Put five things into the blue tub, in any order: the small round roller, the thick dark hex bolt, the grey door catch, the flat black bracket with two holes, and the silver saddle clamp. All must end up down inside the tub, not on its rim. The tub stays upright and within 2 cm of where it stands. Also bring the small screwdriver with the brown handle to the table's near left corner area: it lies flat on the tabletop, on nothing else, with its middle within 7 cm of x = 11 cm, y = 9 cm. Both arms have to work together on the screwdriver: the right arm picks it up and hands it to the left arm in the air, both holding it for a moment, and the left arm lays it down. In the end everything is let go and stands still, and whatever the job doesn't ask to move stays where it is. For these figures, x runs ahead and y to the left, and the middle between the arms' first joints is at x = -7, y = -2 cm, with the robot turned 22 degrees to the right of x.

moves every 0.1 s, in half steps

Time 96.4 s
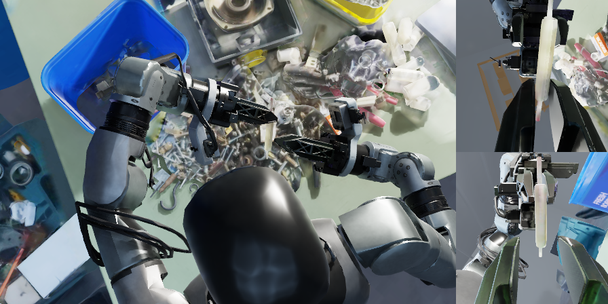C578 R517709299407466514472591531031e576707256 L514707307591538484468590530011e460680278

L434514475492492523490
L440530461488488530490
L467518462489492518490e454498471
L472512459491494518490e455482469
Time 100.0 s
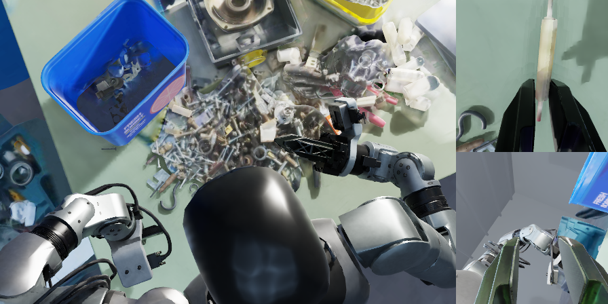C578 R517709299407466515472591531031e576707256 L458752263509598480405502468010e433676246

L495516495
L494518492
L494514492
L496508493
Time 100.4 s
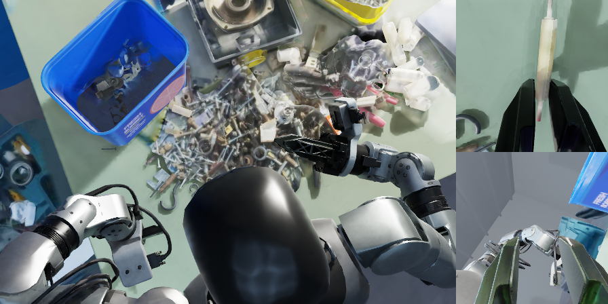C578 R517709299407466515472591531031e576707256 L457754263508598480405501468010e434677247

L498506491
L498506491
L498504491
L499504489
L498504493
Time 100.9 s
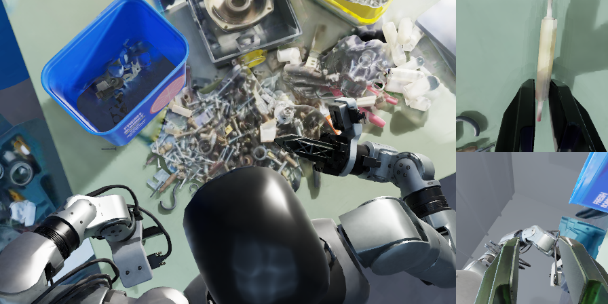C578 R517709299407466515472591531031e576707256 L457754263508598480405501468010e434678247

L497502495
hold
hold
hold
L501500498499500502514
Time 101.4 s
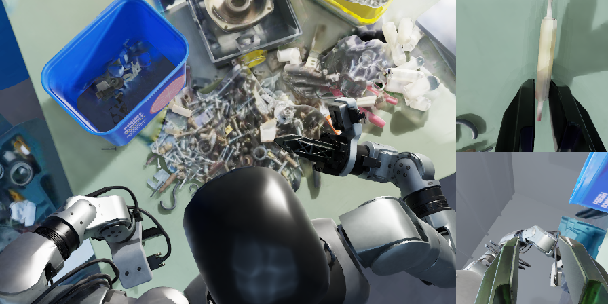C578 R517709299407466515472591531031e576707256 L457755262507598479405500468011e434678247

L500500500499500502514
L500500500500500500511
hold
hold
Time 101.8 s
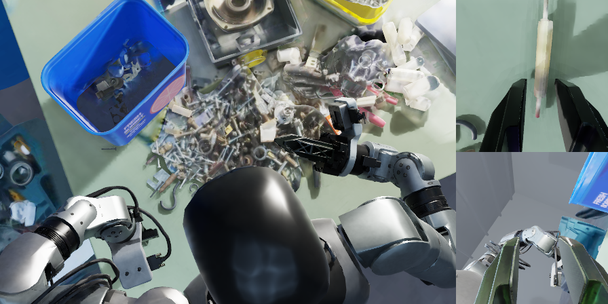C578 R517709299407466515472591531031e576707256 L457755262507598479405500468023e434678247

hold
hold
L498476506
L497452510
L500414516501500498517
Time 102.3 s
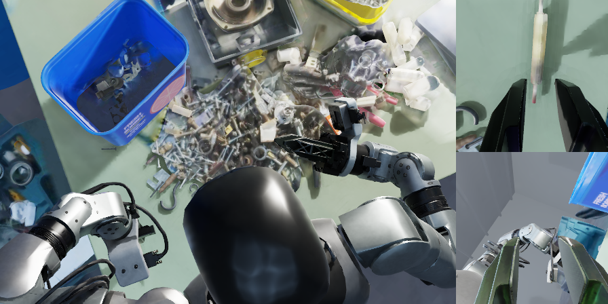C578 R517709299407466515472591531031e576707256 L456749264506598480406499467026e433675246

L501392519499500498517
L505422512499500496509
L511466499497502495500
L507494496
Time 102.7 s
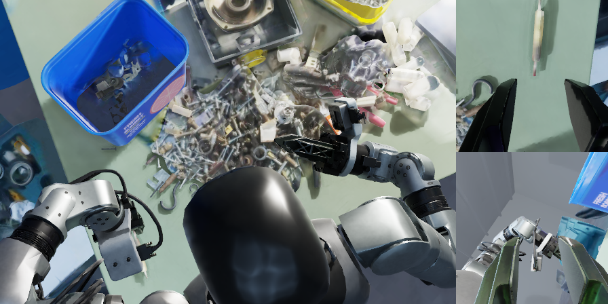C578 R517709299407466515472591531031e576707256 L455738266507598479406499467039e433669243

L504496501
L503498503
L503498503
L503498503
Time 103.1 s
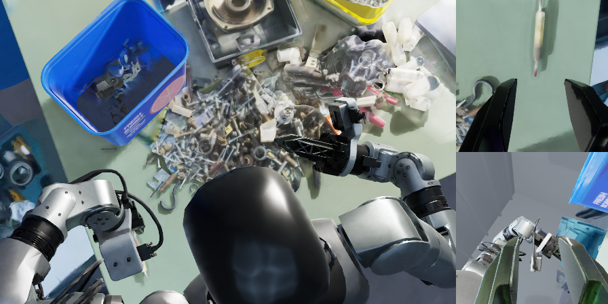C578 R517709299407466515472591531031e576707256 L456738266507598479406500467039e433669243

hold
hold
hold
hold
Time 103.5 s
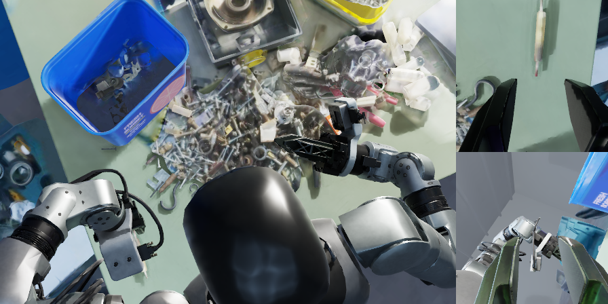C578 R517709299407466515472591531031e576707256 L456737266507598479405500467039e433669243

hold
hold
hold
hold
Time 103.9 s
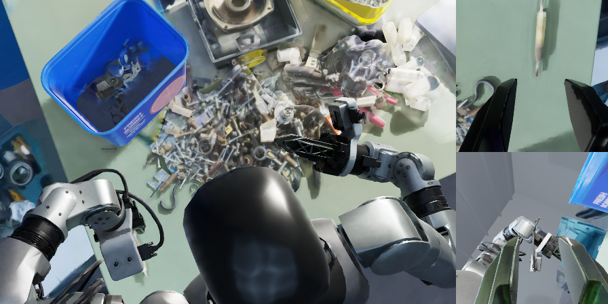C578 R517709299407466515472591531031e576707256 L456737266507598479405500467039e433669243

hold
hold
hold
hold
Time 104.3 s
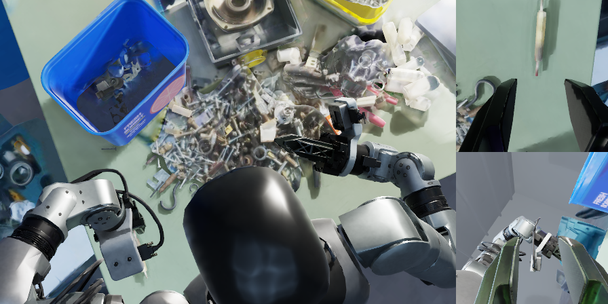C578 R517709299407466515472591531031e576707256 L456737266507598479405500467039e433669243

done
